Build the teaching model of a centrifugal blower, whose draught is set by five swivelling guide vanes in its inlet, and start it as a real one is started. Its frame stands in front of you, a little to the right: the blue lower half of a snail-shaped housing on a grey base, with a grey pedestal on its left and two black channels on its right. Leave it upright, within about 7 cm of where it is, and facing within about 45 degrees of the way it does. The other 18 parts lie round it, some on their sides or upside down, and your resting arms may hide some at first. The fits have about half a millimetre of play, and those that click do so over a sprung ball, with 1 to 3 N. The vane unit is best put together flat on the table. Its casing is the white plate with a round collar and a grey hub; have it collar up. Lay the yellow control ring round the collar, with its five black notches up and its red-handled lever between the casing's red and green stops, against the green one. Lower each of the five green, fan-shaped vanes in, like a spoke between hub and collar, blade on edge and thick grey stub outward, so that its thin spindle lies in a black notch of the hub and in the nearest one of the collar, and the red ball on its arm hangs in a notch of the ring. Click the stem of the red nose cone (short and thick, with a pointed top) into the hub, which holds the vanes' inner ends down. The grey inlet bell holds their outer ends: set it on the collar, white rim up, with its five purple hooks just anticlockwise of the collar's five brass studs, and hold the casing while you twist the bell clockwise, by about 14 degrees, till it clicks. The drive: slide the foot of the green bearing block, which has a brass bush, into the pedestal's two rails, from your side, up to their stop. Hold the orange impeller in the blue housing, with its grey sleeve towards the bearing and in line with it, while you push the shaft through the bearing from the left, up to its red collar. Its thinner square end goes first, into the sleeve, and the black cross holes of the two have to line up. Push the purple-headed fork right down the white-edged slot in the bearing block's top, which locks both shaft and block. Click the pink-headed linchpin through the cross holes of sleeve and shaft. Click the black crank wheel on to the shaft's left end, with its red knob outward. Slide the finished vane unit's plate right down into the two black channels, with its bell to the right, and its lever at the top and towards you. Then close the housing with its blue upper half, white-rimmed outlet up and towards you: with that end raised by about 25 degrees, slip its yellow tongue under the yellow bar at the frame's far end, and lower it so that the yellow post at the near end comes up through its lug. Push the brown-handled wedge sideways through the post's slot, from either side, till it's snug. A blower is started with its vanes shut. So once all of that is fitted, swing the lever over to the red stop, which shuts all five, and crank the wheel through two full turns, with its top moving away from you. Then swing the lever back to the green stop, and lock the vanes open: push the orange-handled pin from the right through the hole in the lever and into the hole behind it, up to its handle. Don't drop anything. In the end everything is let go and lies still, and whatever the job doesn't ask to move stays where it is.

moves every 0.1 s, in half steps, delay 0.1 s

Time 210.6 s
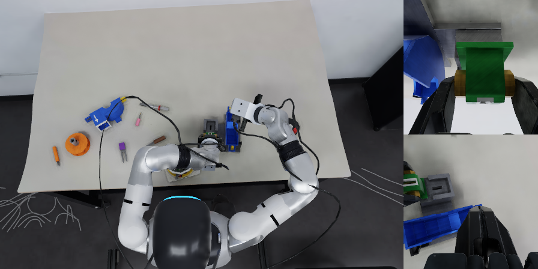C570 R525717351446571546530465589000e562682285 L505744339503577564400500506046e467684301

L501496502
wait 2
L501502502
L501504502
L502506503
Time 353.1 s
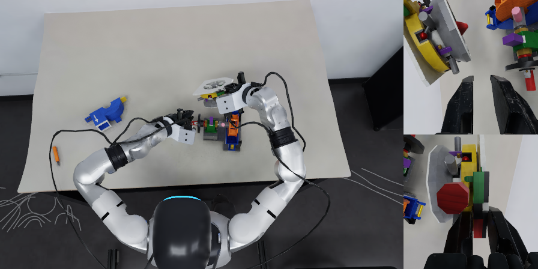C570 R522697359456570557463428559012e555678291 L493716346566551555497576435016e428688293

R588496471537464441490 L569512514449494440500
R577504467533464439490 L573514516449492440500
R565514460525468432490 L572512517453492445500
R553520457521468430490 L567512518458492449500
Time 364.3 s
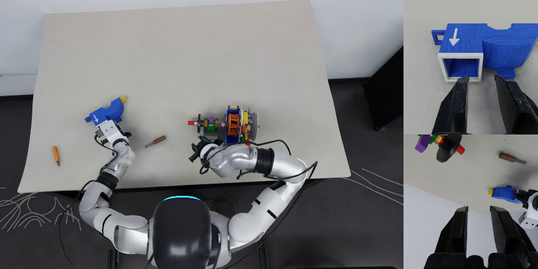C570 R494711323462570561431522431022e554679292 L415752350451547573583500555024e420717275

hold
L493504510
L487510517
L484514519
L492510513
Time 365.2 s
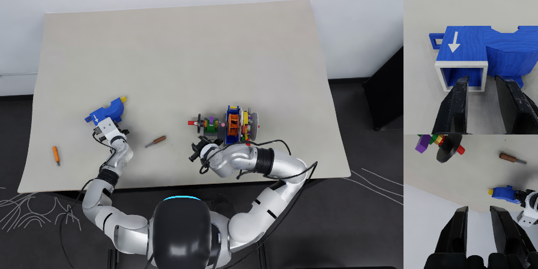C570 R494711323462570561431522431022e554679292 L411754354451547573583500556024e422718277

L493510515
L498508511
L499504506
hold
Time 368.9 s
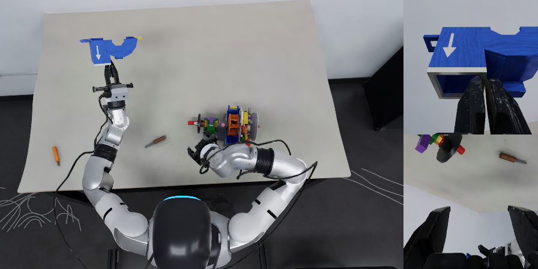C570 R494711323462570561431522431057e554679292 L436678374495448585587540529003e426702290

L613422458541528560497
L615434451540528562497
L622458444537530565497
L620476440535530566497
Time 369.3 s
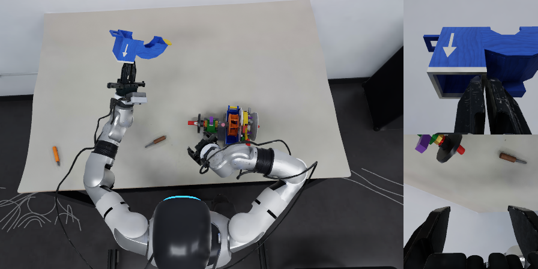C570 R494711323462570561431522431057e554679292 L456667366532435569573563526003e427699292

L613498438531528567497
L608512437530526569497
L596530438529522571497
L594544439527522572497
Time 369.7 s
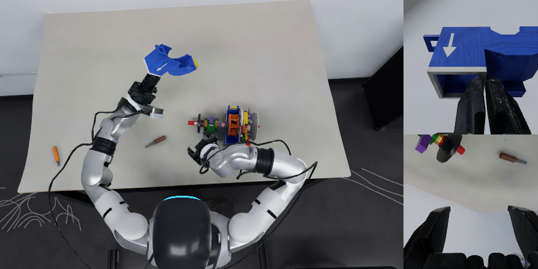C570 R494711323462570561431522431057e554679292 L476668356568445549546584530003e427695292

L579560443524520571497
L569570445523518572497
L551580451523514572497
L539586455523512572497
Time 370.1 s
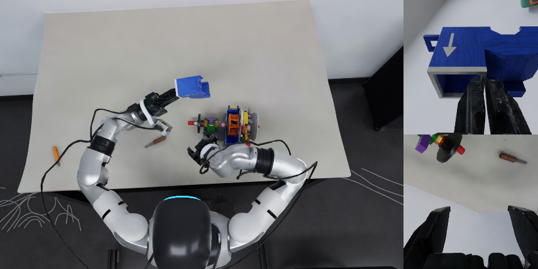C570 R494711323462570561431522431057e554679292 L488681345592477533509592538003e426691291

R500474493499498498500 L523592464523510572497
R498450487 L509594469521508574497
R497422475499496498500 L491596477521506574497
R496408471 L477596482520504575497e491490491
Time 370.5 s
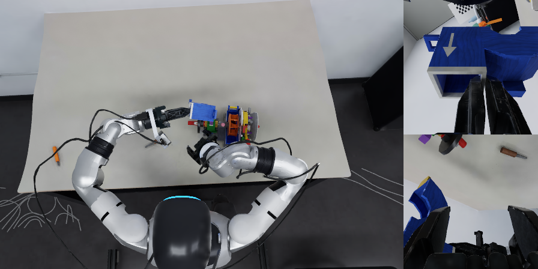C570 R494703321462569562431524431057e553673290 L490698339595517526471582549003e424688290

R493392466497494500500 L460594489520500575497
R490388463496492498500 L448586493521498574497
R484404467496488495500 L439568497521496566497
R477420472498484494500 L437558501517496562497
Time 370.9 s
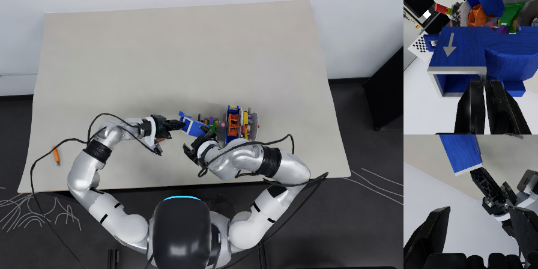C570 R491680315459567562436527428057e548662287 L480716336576558530437552558003e422685287

R473480493500484493500 L443544499515496551497
R470532507501484492500 L450534502513496542497
R475584520504486495500 L460524502511494532497
R477602526508488497500 L470514502508496524497
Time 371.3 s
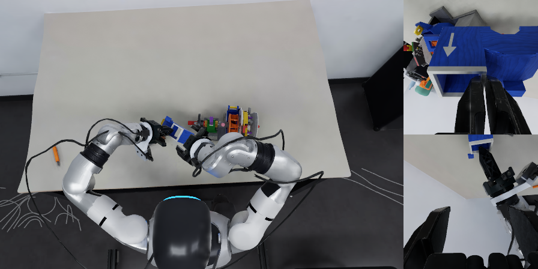C570 R487685316457570557444529422057e545664290 L473722335559573535426532560003e421683285

R482610530509490499500 L484504505505498511497
R479604530510490500500 L494498505
R482584530510494500500e489588533 L499494506
R482564530510496500500e485576523 L502494506
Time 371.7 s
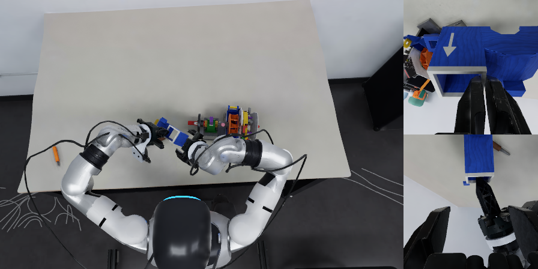C570 R484707321455571555448529420057e544678298 L471723335555575536425527560003e421683285

R486538528510498500500 L502492506
R488524528508500501500 L502492506
R490512520 L502494506
R492508516 L502494506
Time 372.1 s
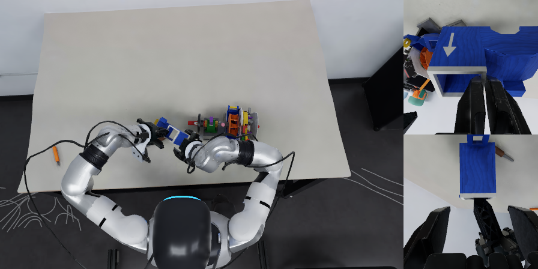C570 R481714325455569557448531421057e542687300 L470723335555575537424527559003e421683285

R494502509 L502496503
R497500502
R497496500
R499496498
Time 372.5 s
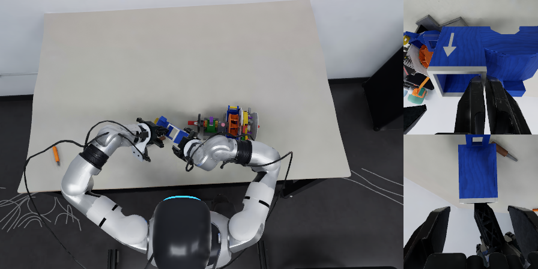C570 R481714326455568557448532421057e541689301 L470722336556574537424527559003e421683285

R499496498
R499496498
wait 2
R495506506
R489514513
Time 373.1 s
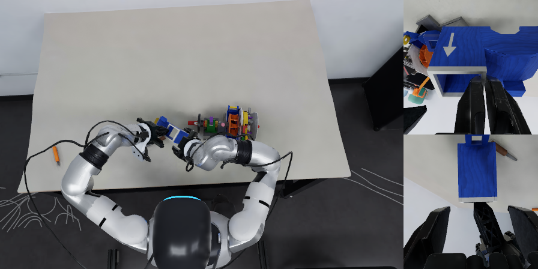C570 R480715326454568557449532420057e541689301 L471722336556574537424527560003e421683285

R489516515502500499500
R494512512
R497510510
R496514508
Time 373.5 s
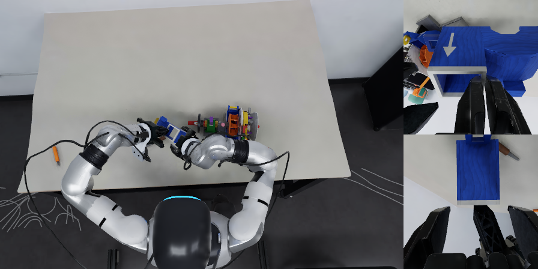C570 R479716328454568558449533421057e539691301 L471722336556574537424527560003e421683285

R493514510
R493514510
R494514512502500499500
R497512507
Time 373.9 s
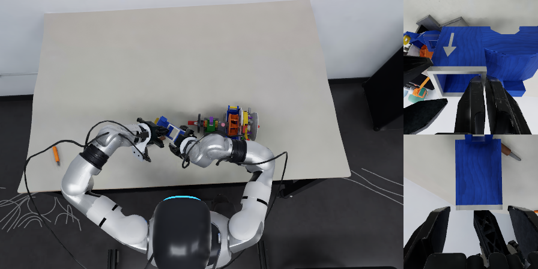C570 R477718329454568558449533421057e538692302 L471722336556574537424527560003e421683285

R500506503
hold
hold
hold
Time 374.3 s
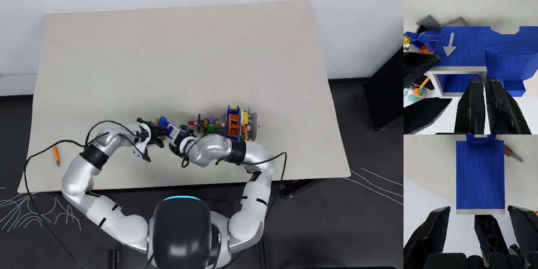C570 R477719330454568558449533421057e538693302 L471722336556574537424527560003e421683285

hold
R500504500499500498474
R500502500499500498474
R500502500500500500485
R500500500502500499488
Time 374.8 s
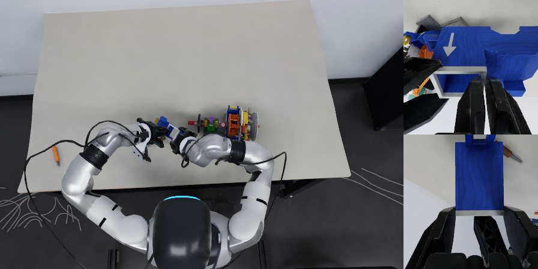C570 R477719330455568558449533421044e538693302 L471722336556574537424527560003e421683285

R500500500502500499488
R501500502500502500488
L500498500500500500514
L500498500500500500513
L500500500500500500509
hold
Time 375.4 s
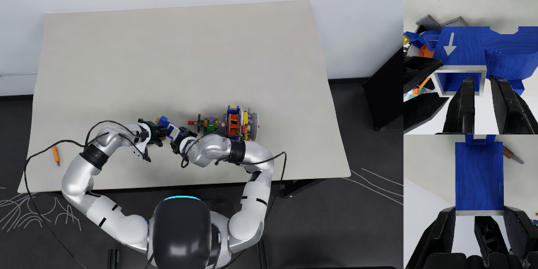C570 R478719330455568558449534421044e538693302 L471722336556574537424527560015e420683284

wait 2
L491490494
L485480489
L478470484497498500500
L479466481496496498500
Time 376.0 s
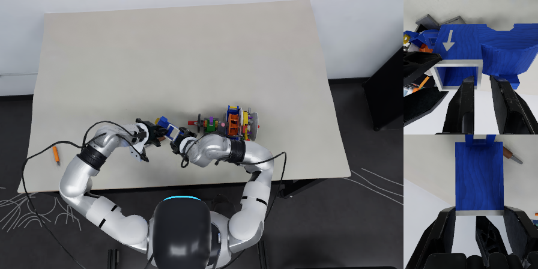C570 R477719330455568558449533421044e538693302 L468719334555575538424526559015e420681283

L492472489486486488500
L503480498478476479500
R516494488501510504490 L524490512465462469500
R533486474501520509490 L534498520457454462500
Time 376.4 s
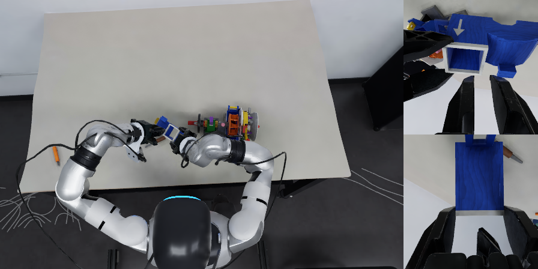C570 R479718330457567561444534424044e541693301 L469715335558573537420542542015e420681283

R553480461496534515490 L543502526453448455500
R570478460494542519490 L540502528453446455500
R585476468494552522490 L543504528451446456500
R591474476493558525490e572474456 L541502530451446456500
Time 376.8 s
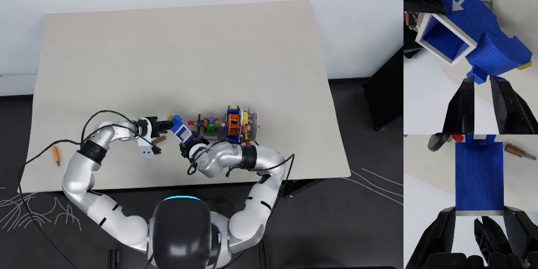C570 R491714326466563570425527439044e548691297 L476716339563568537425565509015e423682287

R593474489493560525490e567466449 L541502530453444455500
R596480500492562523490 L539504531453444455500
R590488509489560525490 L541504530451446456500
R595486522490564524490 L541504530451448456500
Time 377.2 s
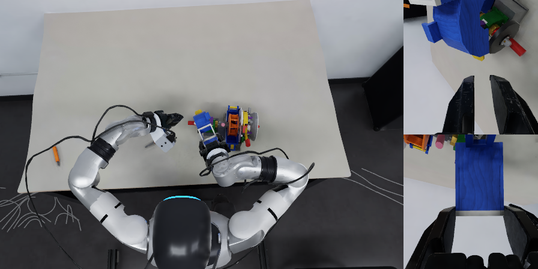C570 R508709325486562577405514472044e559686288 L484716344568562540448579467015e425685290

R580492529491554519490e528474457 L539504531451446456500
R569498531492546516490e520472466 L539502531453446455500
R552510527492534513490 L539500531454444457500
R539520523491526511490 L539500531454446457500
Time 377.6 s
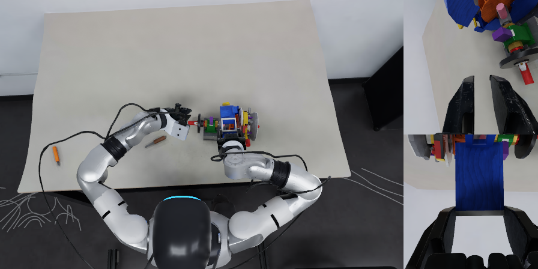C570 R522707331503563577400504501044e564683282 L491718349569556546484573434015e430688294

R523520518495514506490 L538500532452446458500e535526524
R515518511498508501490 L535500531454446457500
R509514506e503490493 L528498532457448462500
R505508504e501484494 L527494527463454465500
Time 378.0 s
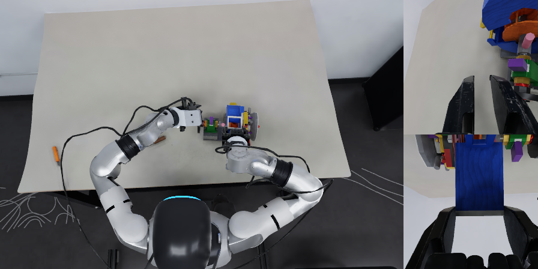C570 R524709333506565576400501507044e564683281 L500718354566553553527549417015e437692298

R504508502 L520496525470462472500
R502514499 L515498521475468476500
R503508500 L512498513482476481500
R503506500 L508498511485482486500
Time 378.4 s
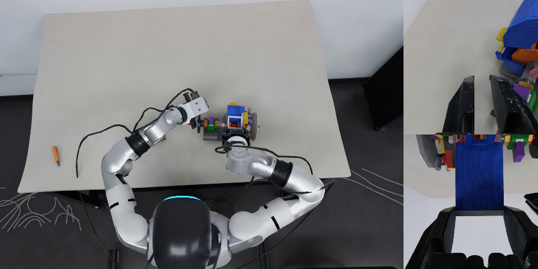C570 R524710333507565576400501508044e564682281 L503719357563553557546533418015e441694300

R503504500 L506498505491490491500
L504498502496496495500
L501496502
hold
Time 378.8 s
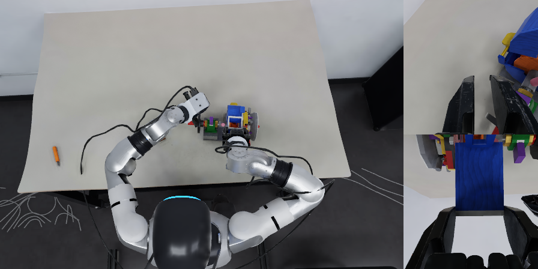C570 R525710333507565575400502508044e564682281 L503719358562553558551528419015e443694301

L502496499
L503496498
L503496498
hold
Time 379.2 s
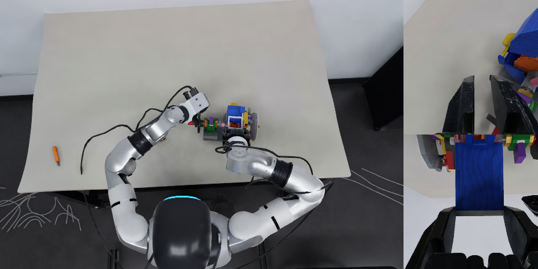C570 R525710333507565575400502508044e565682280 L503719358562553558551528419015e443694301

hold
R503502500497498502490
R504504502494496502490
R505504506488498504490
R500506510482498503490
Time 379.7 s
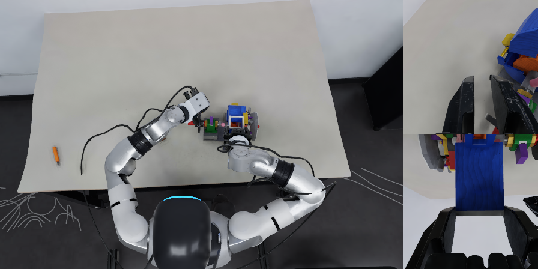C570 R526711334506568573400501507044e564681280 L503718358563552558551528419015e443694301

R497502510485498503490
R497504510484498502490
R498504511482498503490
R497502510484498502490
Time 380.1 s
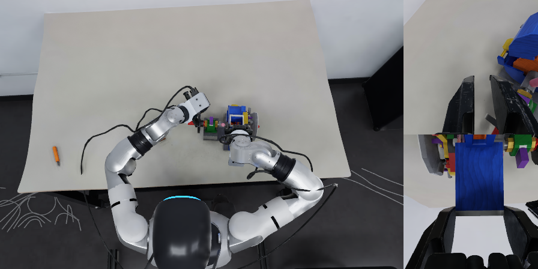C570 R526711336505574567400501506044e563681282 L503718358563552558551528419015e443694301

R499502508484500502490e487482512
R497502510482500503490e485480513
R497506507484500502490
R498508501487500502490
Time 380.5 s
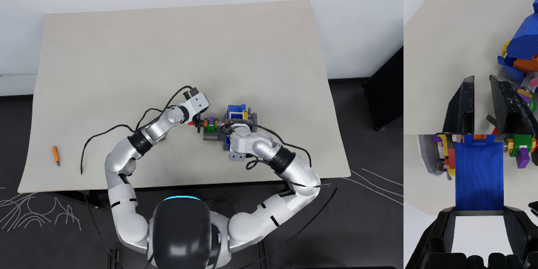C570 R526712338505580560400501507044e561679284 L503718358563552558551528419015e443694301

R496502498
R494498499
R493496500
R493496500
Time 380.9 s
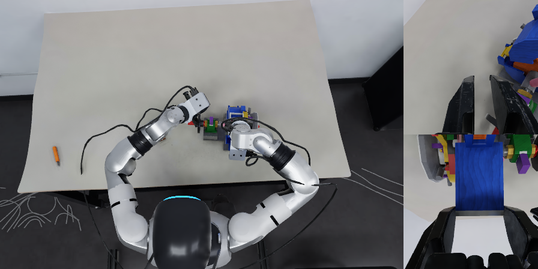C570 R526712338504581558400500507044e560678285 L503718358563552558551528419015e443694301

R494496499
R496498498
hold
hold
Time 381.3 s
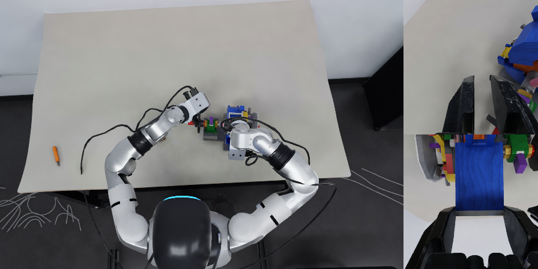C570 R525712338503581558400500506044e560678285 L503718358563552558551528419015e443694301

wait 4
R501504502
R501508502
R502512503
R505514504499502498490
R504512505
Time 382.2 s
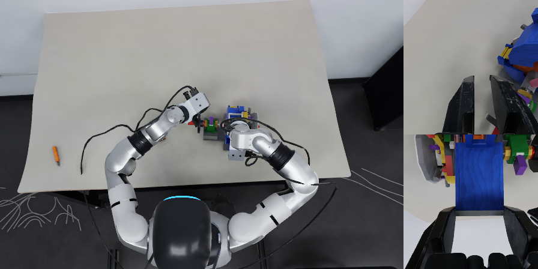C570 R525713338504581558400500506044e560679285 L503718358563552558551528419015e443694301

R505512504
R506512505
R506512505502502499490
R506510505503502498490
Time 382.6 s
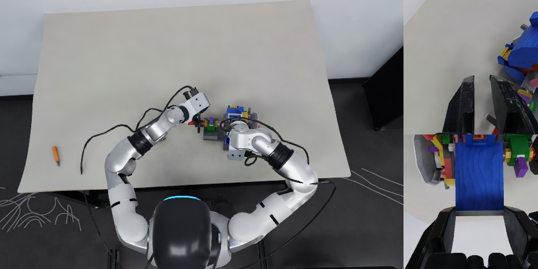C570 R525714338504581558400500506044e560679285 L503718358563552558551528419015e443694301

R505510504506500498490e504496495
R505510504506500498490e504496492
R505510504506500498490
R505508504
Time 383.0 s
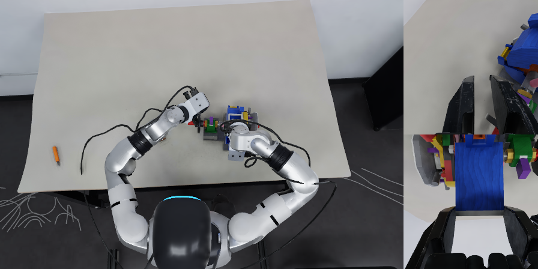C570 R526716339504580560400501506044e561679285 L503718358563552558551528419015e443694301

R504504502
R504502502
R504502502
R504502502
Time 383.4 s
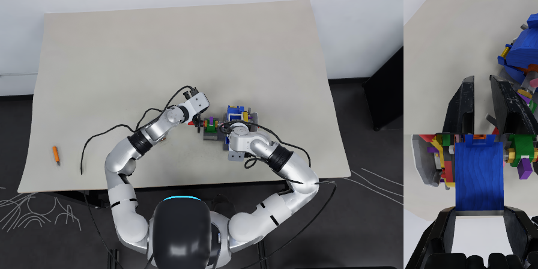C570 R526716339504579561400501506044e561679285 L503718358563552558551528419015e443694301

hold
hold
hold
hold
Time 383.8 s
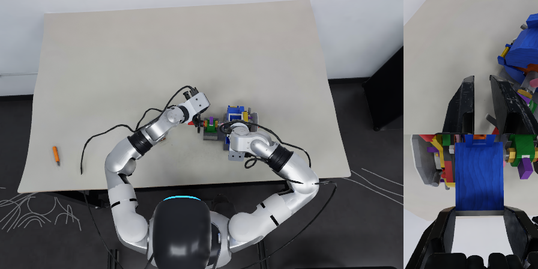C570 R526716339504579561400501506044e561679285 L503718358563552558551528419015e443694301

R500504500504502499490
R497508500507500500490
R498510497510500500490
R498512494512498499490
R498508494512498499490
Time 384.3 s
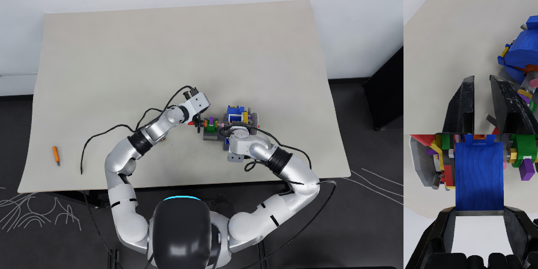C570 R526718338505576565400501507044e562681284 L503718358563552558551528419015e443694301

R497508492512500499490
R497510492512500499490
R496508495510500500490
R497508492510498497490
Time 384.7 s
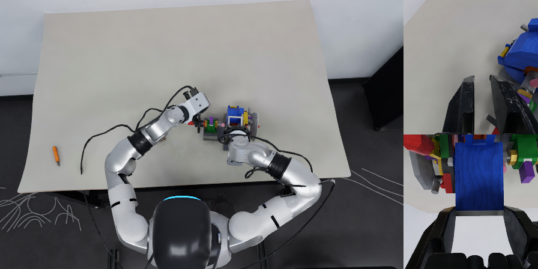C570 R526720337505572569400500507044e563682282 L503718358563552558551528419015e443694301

R499510491512500496490
R500508493510500497490
R498508494512498499490
R497510492512498499490
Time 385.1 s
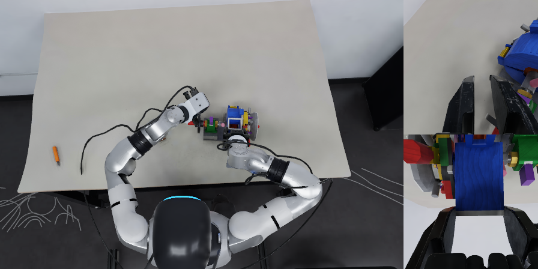C570 R526721336506567574400501507044e564684281 L503718358563552558551528419015e443694301

R498508494509498499490
R498506494509500499490
R498508494509500499490
R498508494509500499490
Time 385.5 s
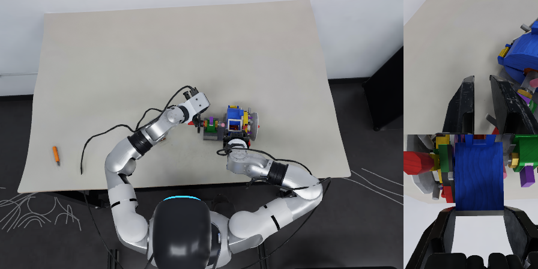C570 R526723335506563577400500507044e565685281 L503718358563552558551528419015e443694301

R498510494509498499490
R497510492509498499490
R497510492510498500490
R497510492512498499490
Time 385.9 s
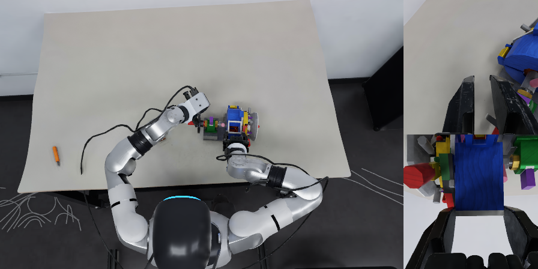C570 R526725334506559581400500507044e565688280 L503718358563552558551528419015e443694301

R496512491510498497490
R495512494510498497490
R497514492510500497490
R497516492512500499490
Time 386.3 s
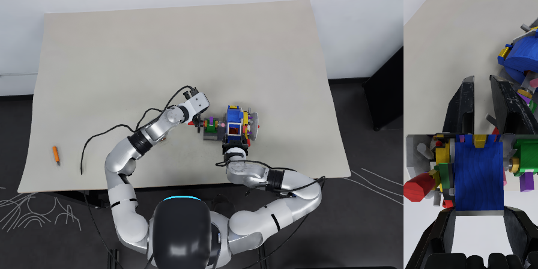C570 R525727333506554584400501507044e566691280 L503718358563552558551528419015e443694301

R497516492512498499490
R498512494507498500490
R500500500500500500490
R500500500500500500490
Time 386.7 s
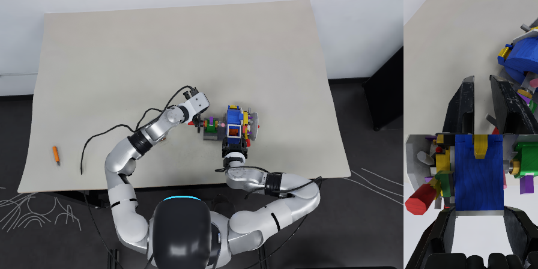C570 R525728332506549587400501507044e566693280 L503718358563552558551528419015e443694301

hold
hold
hold
hold
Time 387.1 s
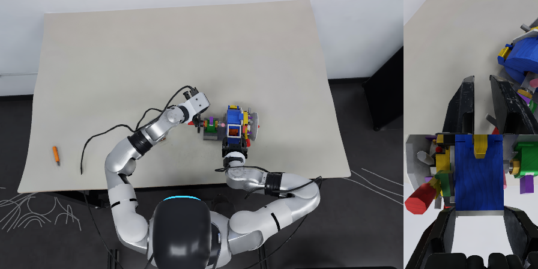C570 R525728332506550587400501507044e566693280 L503718358563552558551528419015e443694301

R500502500500500500514 L500500500500500500521
R500502500500500500507 L500500500500500500521
L500500500500500500512
R496502495
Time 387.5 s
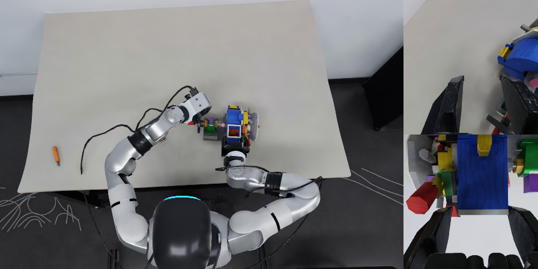C570 R526728333508549587400501508051e566693280 L503718358563552558551528419035e443694301

R496502495
R498502497
hold
R499498491 L480514492497502500500
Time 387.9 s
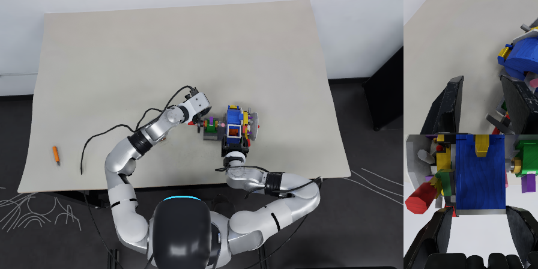C570 R526728333507549587400501508051e566693279 L503718358563552558551528419035e441695300

R500492483 L461526484494504499500
R498484477 L439542470490506497500
R499476478 L429548463489508495500
R494464492497506507500 L424554453487510492500
